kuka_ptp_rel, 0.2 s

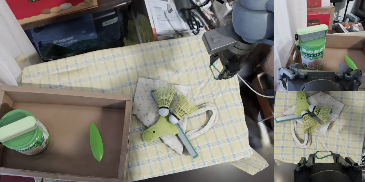R joints 54 46 -102 96 37 -28 -55, 469 -213 142, 0 8 -100, 99 12 1, 44. L joints 108 -80 -73 -135 -14 34 44, 304 328 143, 79 -22 -58, -27 -96 1, 103. Camera 172 68 1098, 29 -6 -96, -22 -98 0

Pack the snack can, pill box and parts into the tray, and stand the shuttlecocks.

R: PTP_REL {A1 -3.23, A2 6.10, A3 4.64, A4 0.01, A5 -4.43, A6 6.98, A7 1.18}
R: GRIP(34.5)
